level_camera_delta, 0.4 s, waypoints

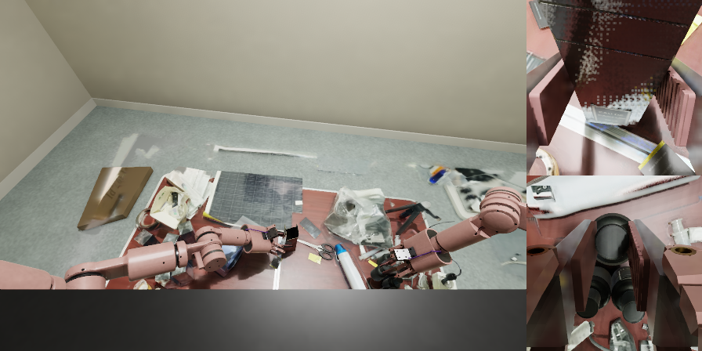R 373 729 198, -27 96 -2, -1 2 100, 18. L 78 798 312, 72 66 21, 28 0 -96, 42. Base. Camera 868, -1 79 61, 100 1 0

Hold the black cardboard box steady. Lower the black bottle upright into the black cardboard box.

R474417514502496498482 L498503499500500500497 B500500499
